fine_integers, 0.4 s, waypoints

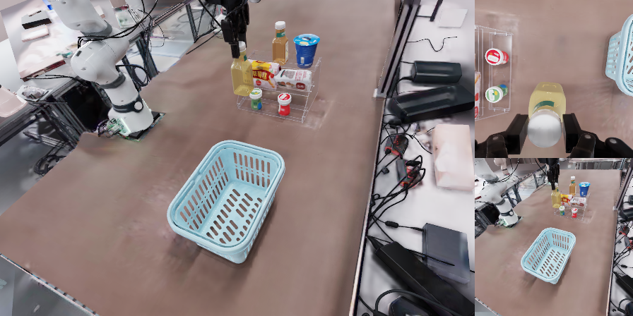R 529 72 380, -1 0 -100, 4 -100 0, 39. Camera 879 -606 743, -36 57 -74, 90 41 -12
52932,7151,38009,31374,693,-100,3855

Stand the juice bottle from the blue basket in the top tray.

48756,21132,37601,31374,1141,-79,4
